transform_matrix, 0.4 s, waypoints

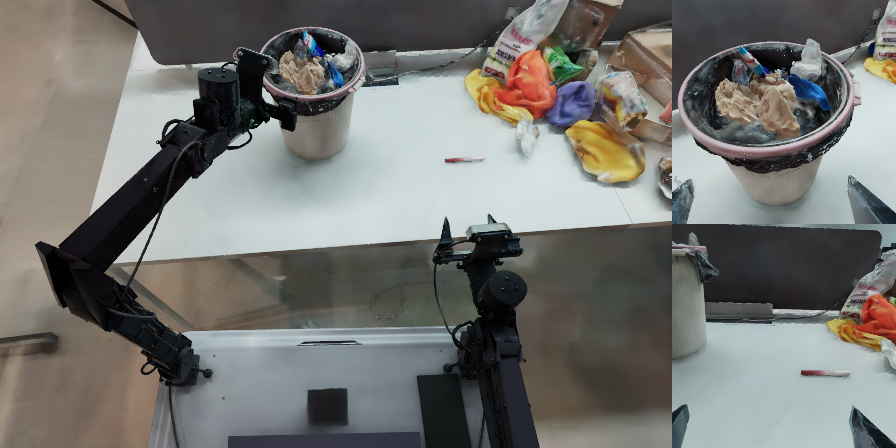R 249 -296 173, 100 5 0, 5 -100 0, 88. L 460 95 327, 85 -39 -37, -42 -91 0, 85. Camera -139 -16 867, 49 -1 -87, -2 -100 0
right matrix: 0.003 0.051 0.999 0.249 0.000 -0.999 0.051 -0.296 1.000 0.000 -0.003 0.173; gripper: 0.088
left matrix: 0.334 -0.416 0.846 0.460 -0.151 -0.909 -0.388 0.095 0.930 0.002 -0.367 0.327; gripper: 0.085

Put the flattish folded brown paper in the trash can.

right matrix: 0.002 0.051 0.999 0.249 0.000 -0.999 0.051 -0.296 1.000 0.000 -0.002 0.174
left matrix: 0.333 -0.416 0.846 0.458 -0.151 -0.909 -0.388 0.095 0.931 0.002 -0.366 0.327; gripper: 0.086
